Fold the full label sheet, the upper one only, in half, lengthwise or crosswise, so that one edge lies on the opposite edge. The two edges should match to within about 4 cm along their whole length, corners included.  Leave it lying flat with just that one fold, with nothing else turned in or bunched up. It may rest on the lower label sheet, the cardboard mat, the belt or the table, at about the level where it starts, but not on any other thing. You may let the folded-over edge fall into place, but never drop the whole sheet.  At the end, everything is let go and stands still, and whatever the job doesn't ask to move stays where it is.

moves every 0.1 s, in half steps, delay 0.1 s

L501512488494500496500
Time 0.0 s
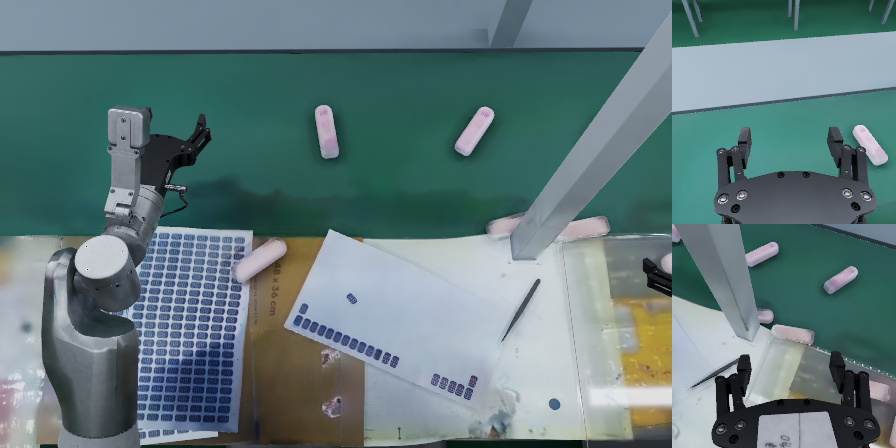C570 R611707316470560574592497540070e611711204 L449708367514527595599499485070e430730236

L502524476486498493500
L503540458475498490490
L504550446469498488490
L502554442465498492487
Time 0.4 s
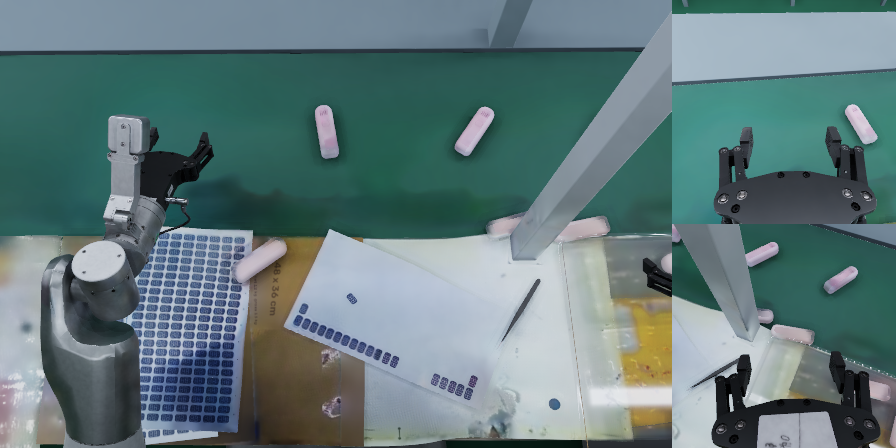C570 R611707316470560574592497540070e611711204 L450716359516543589599491487062e430730235

L506556441465500492492e433482488
L502558444466502500489
L502568438462502504492e401462492
L502572434460502507488e420462499
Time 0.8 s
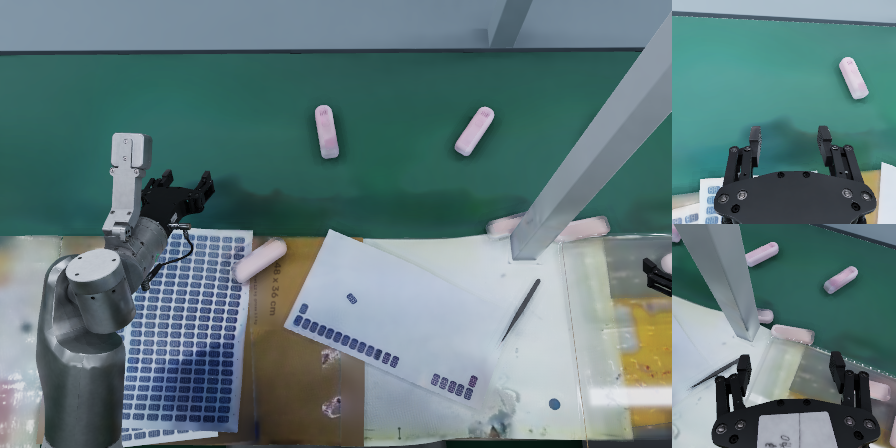C570 R611707316470560574592497540070e611711204 L452728347518562576598483490049e422727234

L502570436460502509492e444470508
L502566446463502512489
L505562452467500514492
L511560457469500514495e424436539
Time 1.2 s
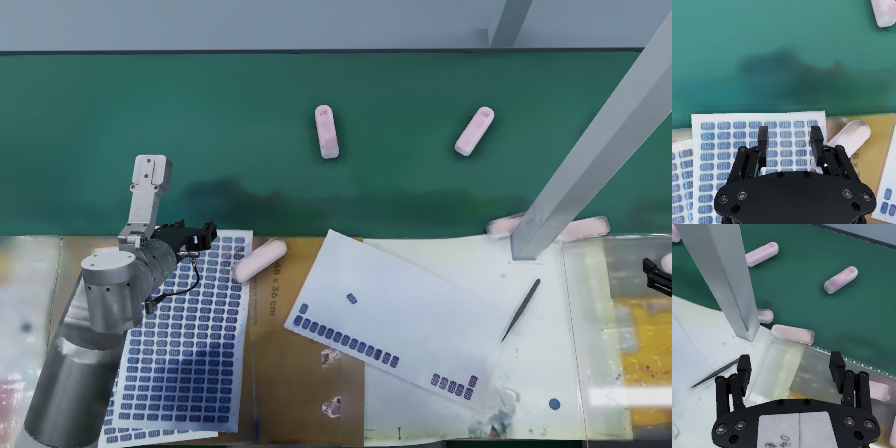C570 R611707316470560574592497540070e611711204 L453742335513582556599488494035e410719237

L511560459469500516500e384388562
L490550467473500522500
L492540474479502519500
L497526486487500513500
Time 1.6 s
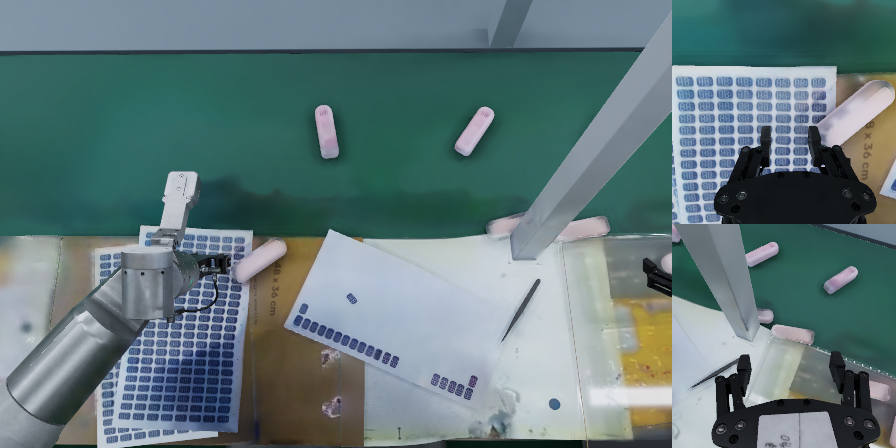C570 R611707316470560574592497540070e611711204 L455753327505592538600496495034e397705246

L497518492491500509500e484452537
L498508498496500504500
L494500502
L496498502
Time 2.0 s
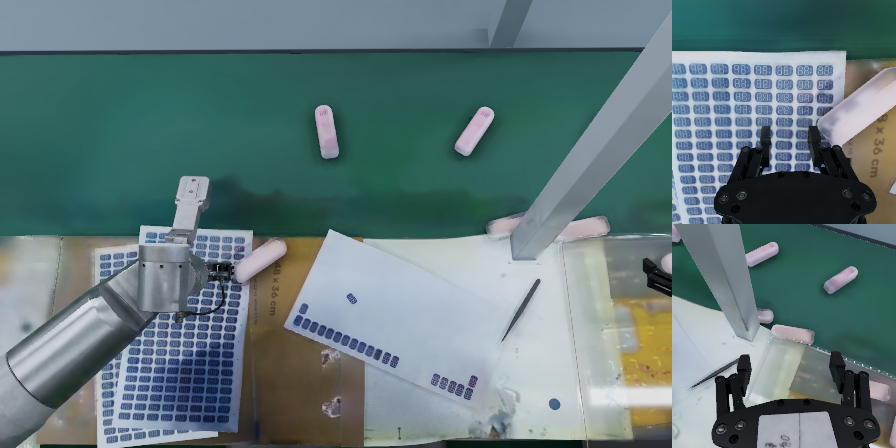C570 R611707316470560574592497540070e611711204 L455755326502594535600500496034e395699252

hold
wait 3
L502514494
L501528488
L503534486
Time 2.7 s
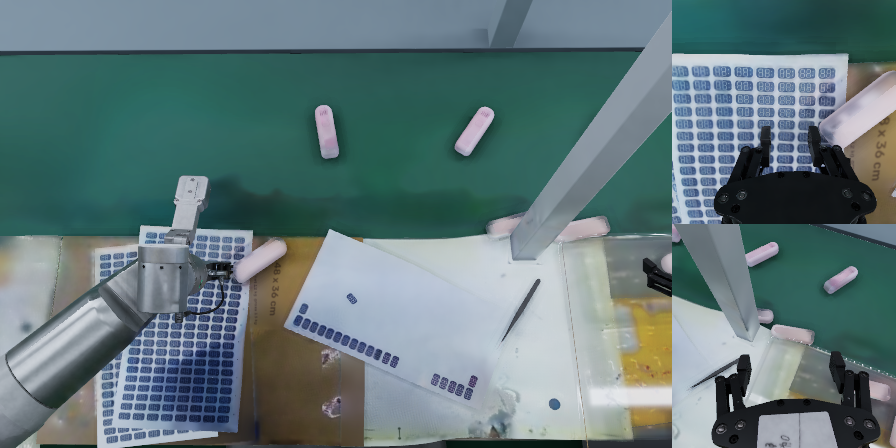C570 R611707316470560574592497540070e611711204 L455757325502593536600500496034e394698252

L505532492e495484510
L514520495e497478522
L510506501
L518500501
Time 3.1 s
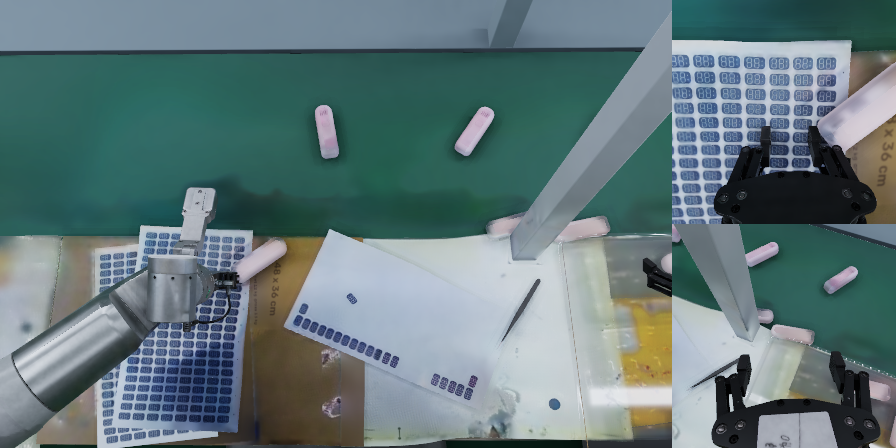C570 R611707316470560574592497540070e611711204 L457761324502594535600500496034e394697253

L524500498
L518500495e504484524
L512498493e495474520
L500490474
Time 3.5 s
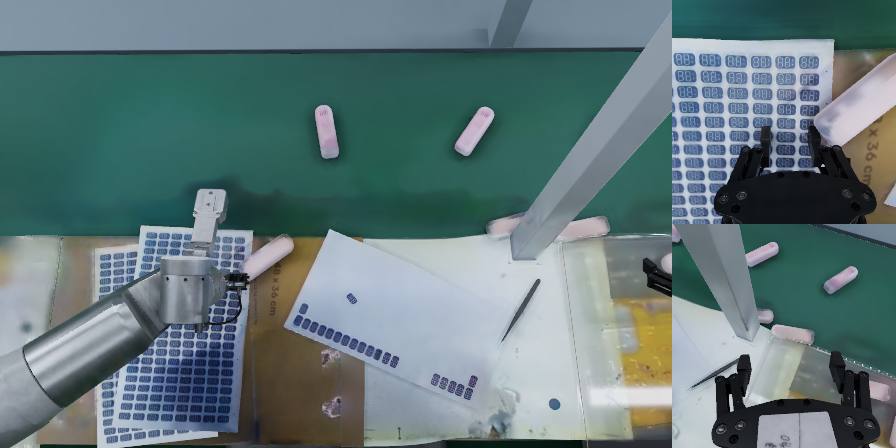C570 R611707316470560574592497540070e611711204 L460761323502594535600500496034e394695254

L499486454
L516490439
L533496430e498492504
L540506433e503492514
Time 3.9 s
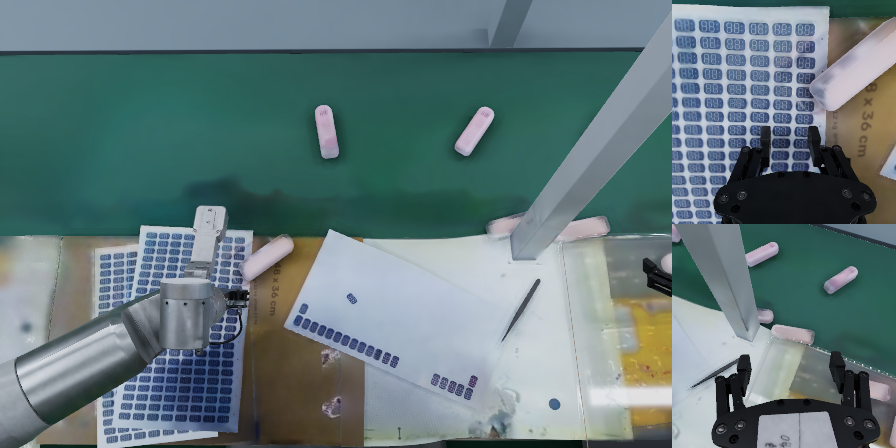C570 R611707316470560574592497540070e611711204 L464759312502594535600499497034e392693253

L531508448
L520506469
L515506479
L505504492e501488514
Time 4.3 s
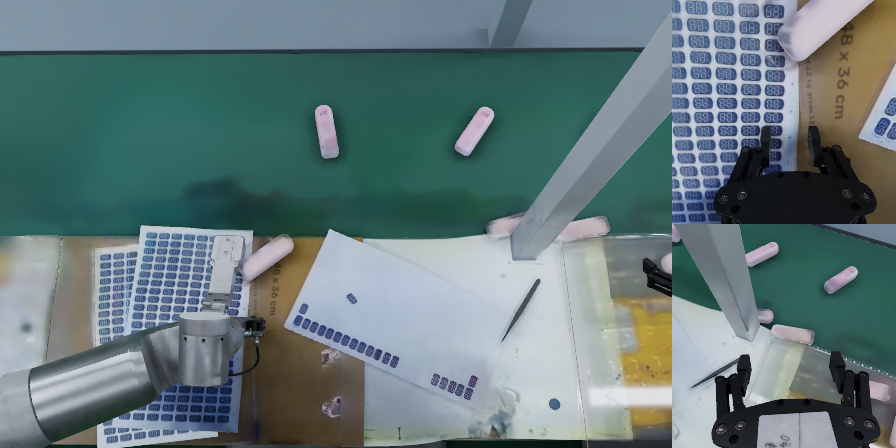C570 R611707316470560574592497540070e611711204 L468760305502594535600500496034e393692254

L502504494e501486514
hold
hold
hold
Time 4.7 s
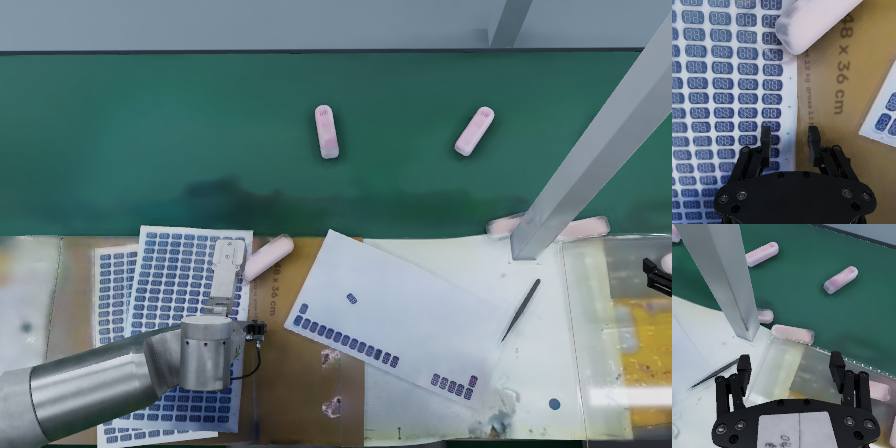C570 R611707316470560574592497540070e611711204 L468761304502594535600500496034e392691255

hold
L502502500500502502500
L504506500498504502500
L504510500
L500510500e501482516
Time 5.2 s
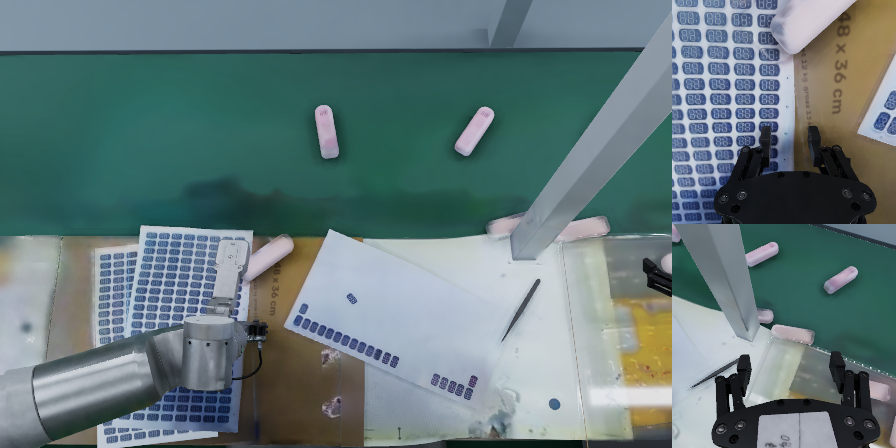C570 R611707316470560574592497540070e611711204 L468762305502594534600500494034e393691256

L500510500e499478518
L498510500
L500500500
hold
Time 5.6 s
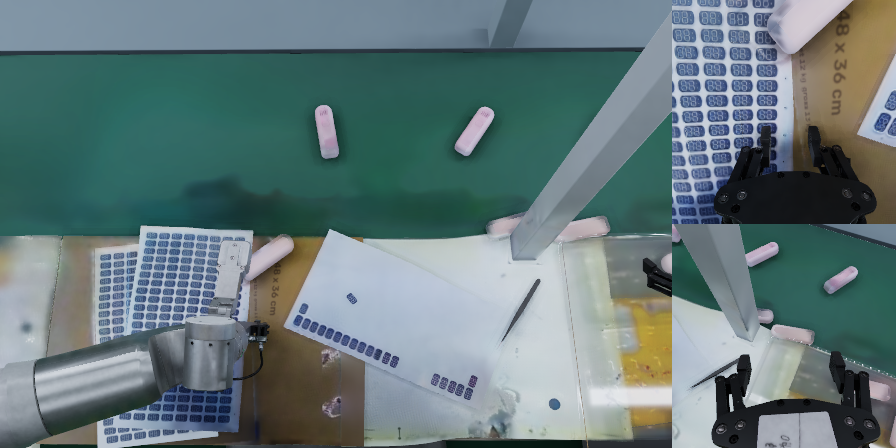C570 R611707316470560574592497540070e611711204 L469762304502594534600500494034e393689258

hold
hold
L500504500500500500480
L500504500500500500480
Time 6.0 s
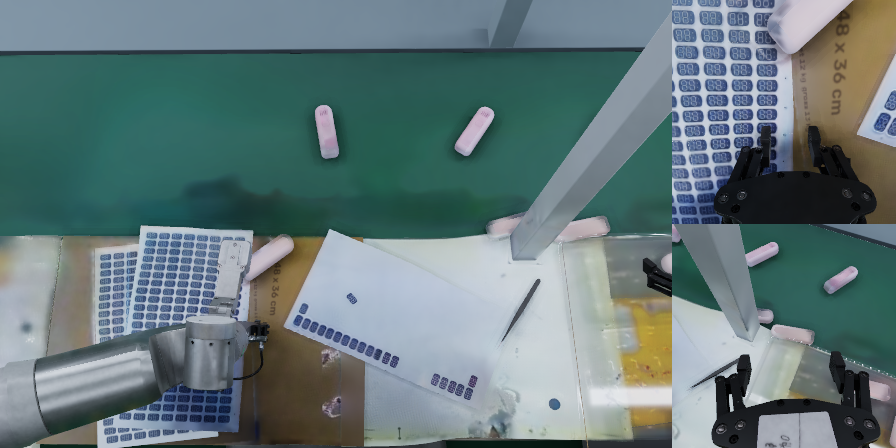C570 R611707316470560574592497540070e611711204 L469762305501594534600501494027e393688258

L500504498500500500474
L500502498500500500484e498492504
L500502498500500500492e498490504
L500500502500500500492
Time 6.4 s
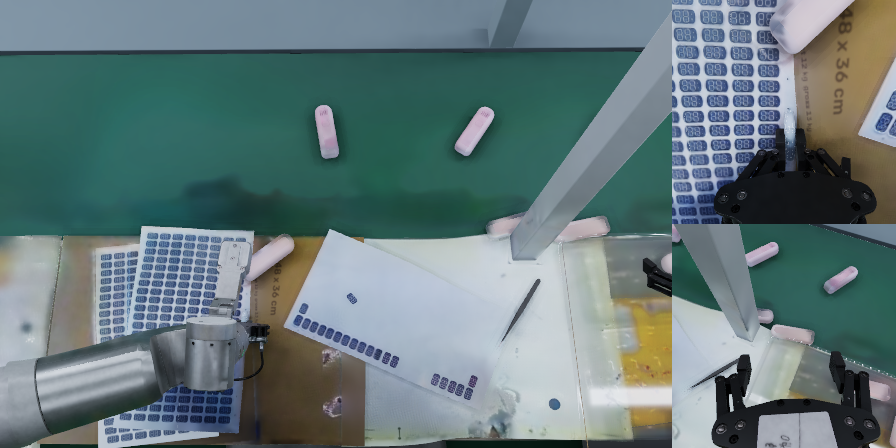C570 R611707316470560574592497540070e611711204 L469763304502594534600500494009e393688259

L500500502500500500492
L490498503
L482498501
L480496501
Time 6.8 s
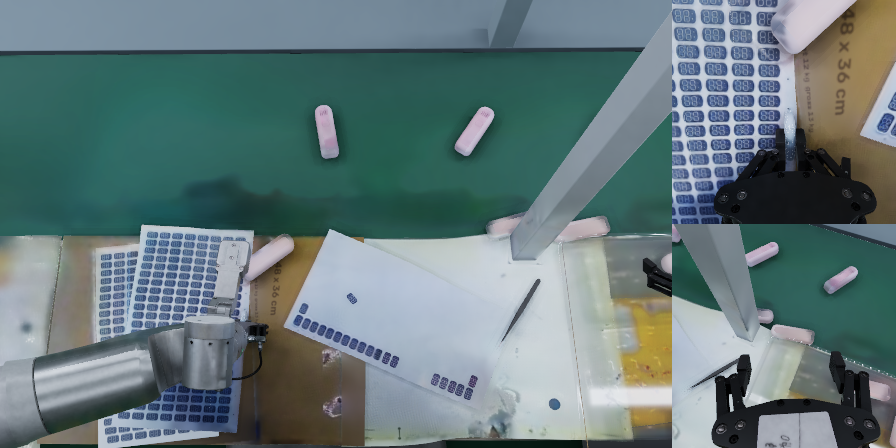C570 R611707316470560574592497540070e611711204 L467763304502594534600500494009e392687258

L488496501
L490498503e492474503
L488498503e490470503
L482498503
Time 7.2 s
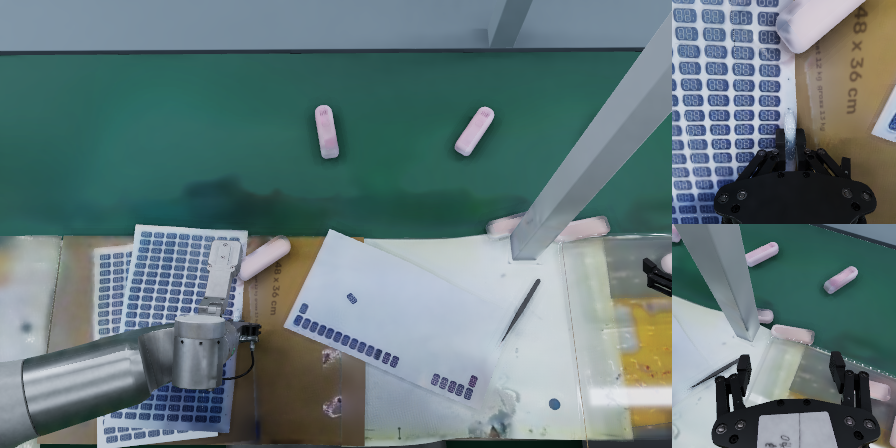C570 R611707316470560574592497540070e611711204 L465762305502594534600500494009e390684257

L484498501
L490500501
L496500500
hold
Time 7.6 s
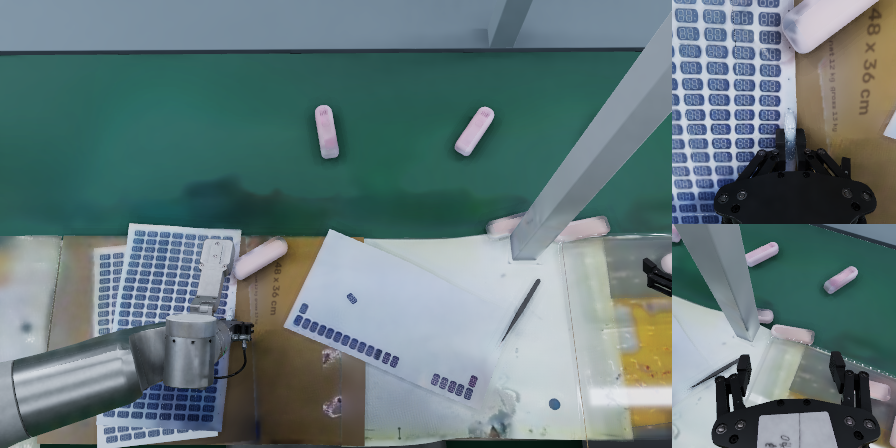C570 R611707316470560574592497540070e611711204 L463762305502594534600500494009e389682256

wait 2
L490498501
L482498501
L476500502
L476500502
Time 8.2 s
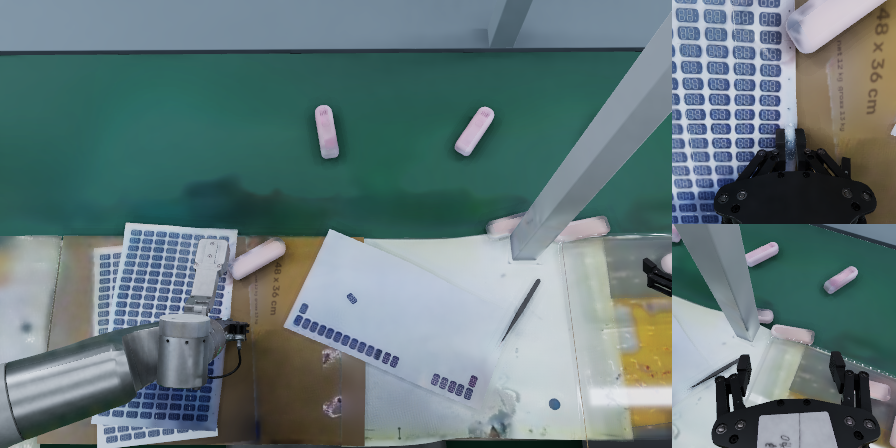C570 R611707316470560574592497540070e611711204 L460762305502594534600500494009e388681254

L484500501
L494498500
hold
hold
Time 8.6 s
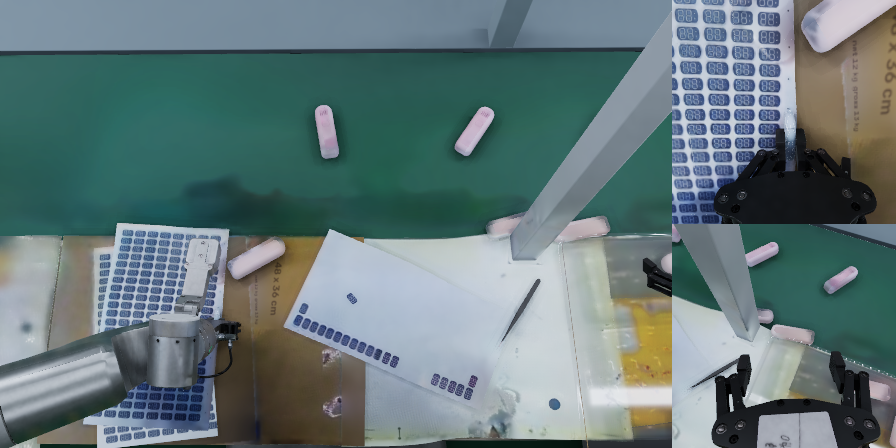C570 R611707316470560574592497540070e611711204 L458762305502594534600500494009e386679252

L498494500499500492492
L496488500499500484492
L488478503500500476492
L488474503500500470492
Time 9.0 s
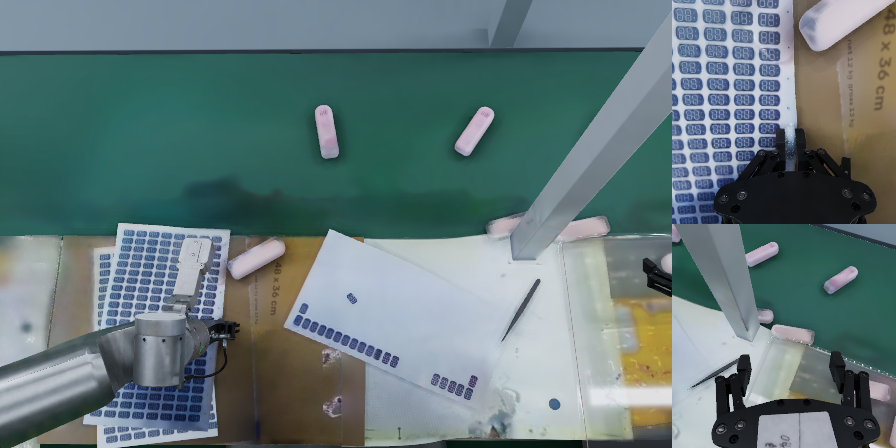C570 R611707316470560574592497540070e611711204 L459760305514593533599488493009e383676246

L480470505498498468492
L478466505498496466492
L472466508499496462492
L472466506499498458492
